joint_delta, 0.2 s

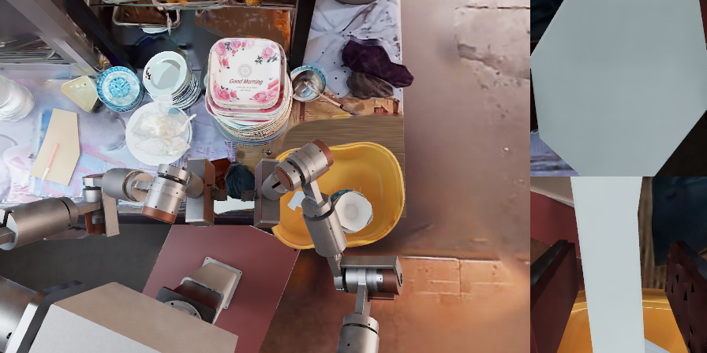R joints 148 -94 -127 -79 54 124 -53, 360 -60 148, -20 17 -97, 92 37 -13, 35. L joints -113 -104 154 -113 -28 124 -17, 317 45 150, -6 -19 -98, -91 -39 13, 65. Camera 308 -109 1258, 11 5 -99, 39 -92 0

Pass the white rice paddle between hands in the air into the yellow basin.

R499500501499499500501465 L500500500500500500501459
